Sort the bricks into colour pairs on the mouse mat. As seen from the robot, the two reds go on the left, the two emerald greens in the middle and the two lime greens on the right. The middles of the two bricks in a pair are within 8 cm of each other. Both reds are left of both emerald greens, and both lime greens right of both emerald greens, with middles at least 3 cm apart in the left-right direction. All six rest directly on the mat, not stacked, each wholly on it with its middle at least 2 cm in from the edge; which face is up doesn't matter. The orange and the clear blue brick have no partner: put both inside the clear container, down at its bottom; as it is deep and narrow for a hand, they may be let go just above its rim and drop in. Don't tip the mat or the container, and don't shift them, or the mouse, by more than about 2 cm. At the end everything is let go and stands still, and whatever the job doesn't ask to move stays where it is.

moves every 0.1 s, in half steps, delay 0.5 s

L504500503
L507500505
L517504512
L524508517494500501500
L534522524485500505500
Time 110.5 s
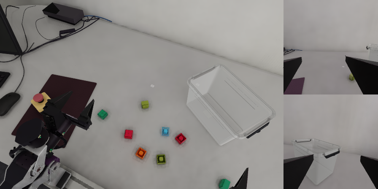C558 R581629268544501590589488457089 L448631333541502591591498459088

L541532529480500505500
L546538535477498507495
L548546539473496509495
L554556543465496510492
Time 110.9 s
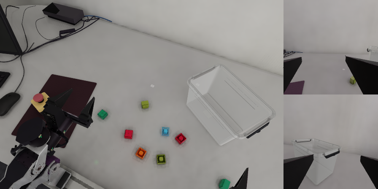C558 R581629268544501590589488457089 L449629334540500592592498460088

L560564546459494511495
L568574549449488514490
L577586549443486514492
L579588539439486516487
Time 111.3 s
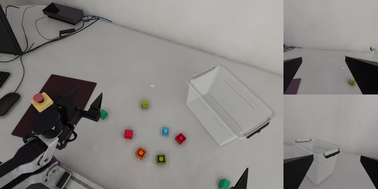C558 R581629268544501590589488457089 L455632340537509593593495464086

L575584530438486514491
L570572517440486514488
L570562511444486514493
L571552504446486513491
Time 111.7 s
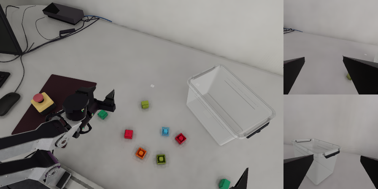C558 R581629268544501590589488457089 L466643348529535589596489473075

L572546498447486510494
L574536497451486508500
L577528498453488509500
L574520502460490508500
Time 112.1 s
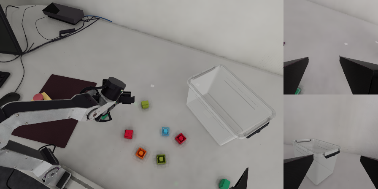C558 R581629268544501590589488457089 L478657352516570570599489489061

L571514505466490508500
L559510507474492506500
L551508509481494502500
L535508508487496502500
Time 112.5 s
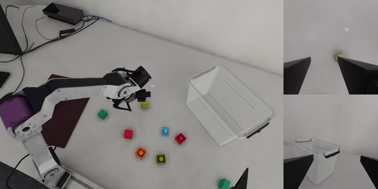C558 R581629268544501590589488457089 L490663351505590542600494503054

L525508506491498500500
L513508500
L506506499
L502506499
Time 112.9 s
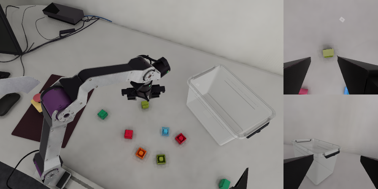C558 R581629268544501590589488457089 L502664351498597523600499509054

L502506499
L501506497
L501506497
L500504500
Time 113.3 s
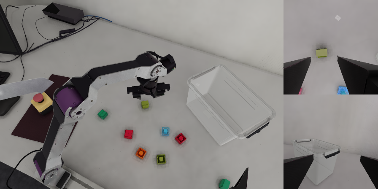C558 R581629268544501590589488457089 L506664352498598519599500511054

hold
hold
hold
hold
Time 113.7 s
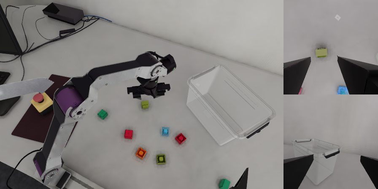C558 R581629268544501590589488457089 L506665352498598518599500511054

L494520496500496500500
L488540494501492502500
L485564496499488503500
L487578500499486503500
L488570503499492503500
L488558503
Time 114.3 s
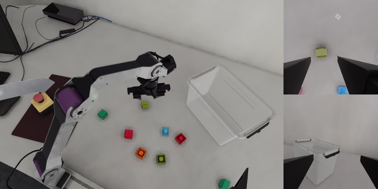C558 R581629268544501590589488457089 L506665352499598518599499512054

L492536506
L494524505
L495512503501498502460
L494504501501500502460
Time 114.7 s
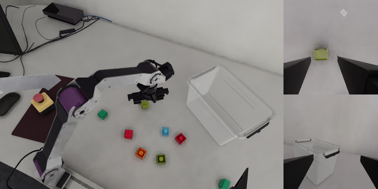C558 R581629268544501590589488457089 L505676351498598518598499518054

L495500503500500500460
L496498502500500500469
L496480500501500502469
L496462497501500502469
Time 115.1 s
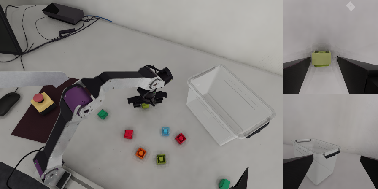C558 R581629268544501590589488457089 L505682352497598517598499519041

L498440496
L505424502
L508434503
L507452501
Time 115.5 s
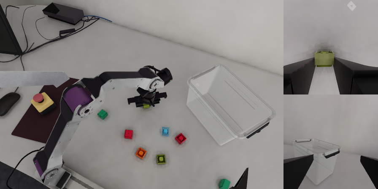C558 R581629268544501590589488457089 L504682352497598517598500520031

L504474500
L503488501
L501494502
L500494500
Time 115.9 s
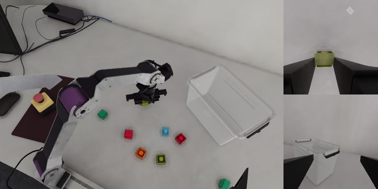C558 R581629268544501590589488457089 L503672351495599516598501520031

L500494500
L500496500
hold
hold
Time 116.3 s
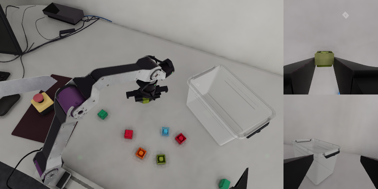C558 R581629268544501590589488457089 L504669351496599516598501520031

hold
hold
hold
hold
L483500502
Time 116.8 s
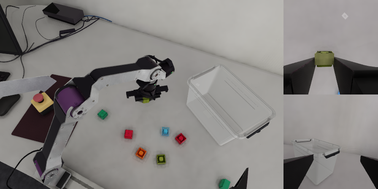C558 R581629268544501590589488457089 L504669351496598517598501519031

L466498503
L434498505500502500490
L407496510500504500490
L376496509498504501490
L360494510499504498490
L351494510499504498490
L349492509499504498490
L351494508499504498490
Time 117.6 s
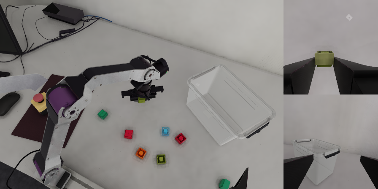C558 R581629268544501590589488457089 L497668351496598518599501517031

L351494508501504497490
L351496508502504499490
L351498508500502500490
L361512507499500498490
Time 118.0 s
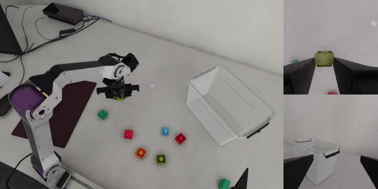C558 R581629268544501590589488457089 L469668354497598518600501509031

L371526509499500498490
L407548505
L438562501
L473564495
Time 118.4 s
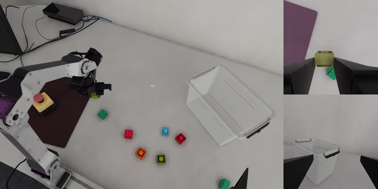C558 R581629268544501590589488457089 L441667356498598518600501501031

L488556493
L496538495
L497528495
L497518495
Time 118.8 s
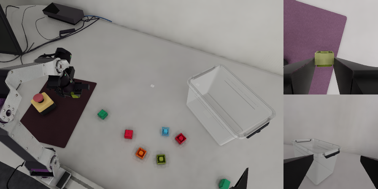C558 R581629268544501590589488457089 L424671358499598520600501500031

L498514496
L498508496499500498523
L498504496499500498523
L498504496497500499520
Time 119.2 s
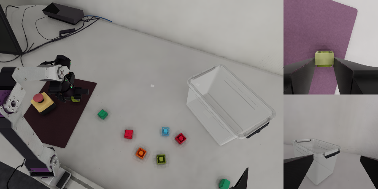C558 R581629268544501590589488457089 L422680358499598519600501501031

L496502497
L496502497
L498504496
hold
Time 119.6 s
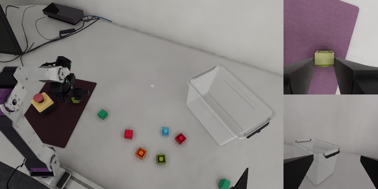C558 R581629268544501590589488457089 L422681358499598519600501501041

hold
hold
hold
hold
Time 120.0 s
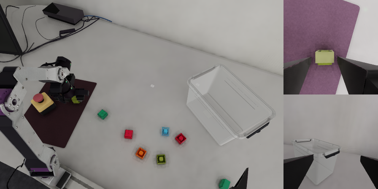C558 R581629268544501590589488457089 L422681358499598518600501501052

hold
L499482498
L499462498
L505436497
L512416501507502501500
L542424482507502501500
L569440464507504501500
L603466441504510500500
L617486425503510501500
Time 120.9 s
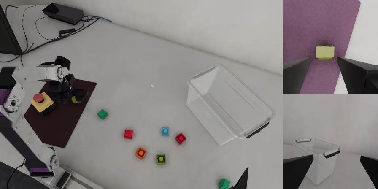C558 R581629268544501590589488457089 L422677355499599514600501501052

L626498417503512501500
L628498416503514501500
L628500416500516500500
L628500416500516500500
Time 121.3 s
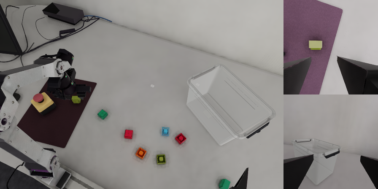C558 R581629268544501590589488457089 L430667351500599517600500501052

L621502419501514502500
L618502423501514502500
L602502435501512502500
L585502446501510502500
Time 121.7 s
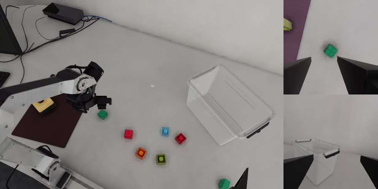C558 R581629268544501590589488457089 L453666337501598518600500498052

L558502463500506500500
L541500475
L521500488
L510498493
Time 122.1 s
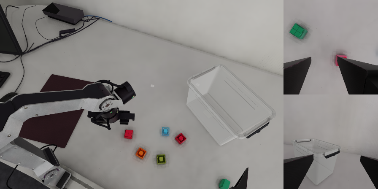C558 R581629268544501590589488457089 L475667322502598517600500493052

L504498498
L504498498
L504498498
L504498498
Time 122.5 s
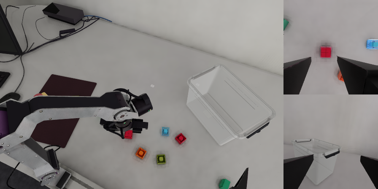C558 R581629268544501590589488457089 L485667315502599517600500490052

hold
hold
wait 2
L498520501
L497538504501502502500
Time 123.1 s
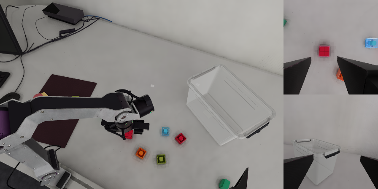C558 R581629268544501590589488457089 L486667315502599517599500490052

L496562506
L492576506499504503500
L489568505
L487554504
L491534504
L493524503
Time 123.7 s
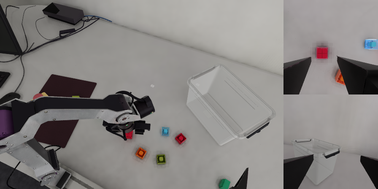C558 R581629268544501590589488457089 L487670316504598518599498490052

L495512503499500503460
L496506502498500501460
L496500500498500501460
L496500502500500500469
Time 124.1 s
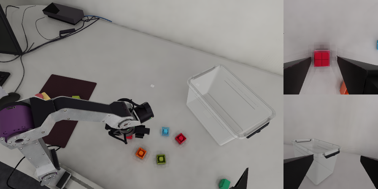C558 R581629268544501590589488457089 L487681317503598518599499488052

L496480500500498500469
L496462497500498500469
L498440496
L506428499
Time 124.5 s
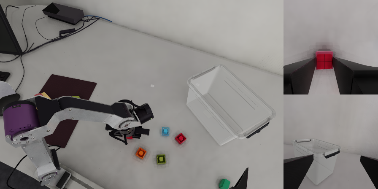C558 R581629268544501590589488457089 L487683317503598518599500488031

L506438499
L509454500
L504476500
L503490501
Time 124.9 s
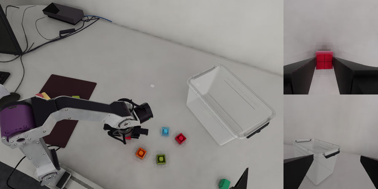C558 R581629268544501590589488457089 L485680316500599517599502488031

hold
hold
hold
L487496511
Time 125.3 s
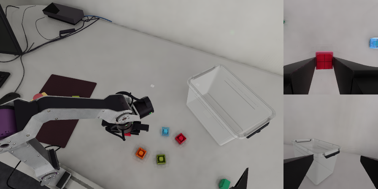C558 R581629268544501590589488457089 L485670316501598517599501488031

L475498521
L448498545499496498490
L428500557498492501490
L405498575500486500490
L394498585499484498490
L384498592499482498490
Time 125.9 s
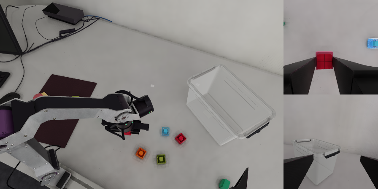C558 R581629268544501590589488457089 L485669317502598518599500487031

L383498592501480497490
L383498592501480497490
L383498592500480500490
L383500594500480500490
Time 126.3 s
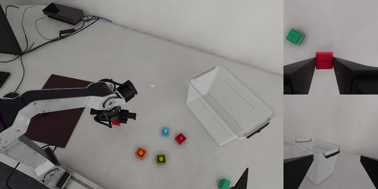C558 R581629268544501590589488457089 L471668328501598518599501489031

L385502593499480498490
L384502592499480498490
L383502592497482499490
L383506592497482499490
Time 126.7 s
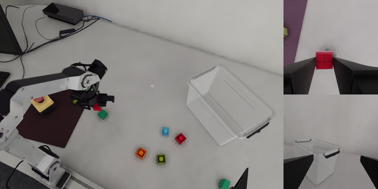C558 R581629268544501590589488457089 L450668345499598518600501498031

L383508594499484498490
L390522589499486498490
L394534585497488499490
L423554562497492499490
